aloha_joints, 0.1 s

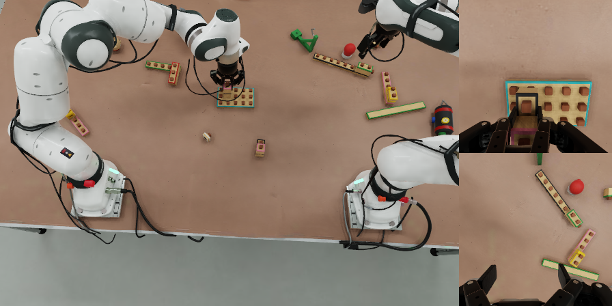R joints 12 -25 -1 -141 0 115 -21, 399 -448 301, 0 0 -100, 53 -85 0, 89. L joints -29 33 -23 -107 12 133 -59, 391 43 70, -9 0 -100, 2 -100 0, 32. Camera -307 -3 1138, 36 2 -93, 5 -100 -1
[-0.512, 0.573, -0.399, -1.870, 0.215, 2.324, -1.024, 0.36, 0.202, -0.442, -0.025, -2.466, 0.001, 2.010, -0.370, 1.00]

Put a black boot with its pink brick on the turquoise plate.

[-0.515, 0.581, -0.396, -1.865, 0.221, 2.335, -1.025, 0.00, 0.202, -0.442, -0.025, -2.466, 0.001, 2.010, -0.370, 1.00]
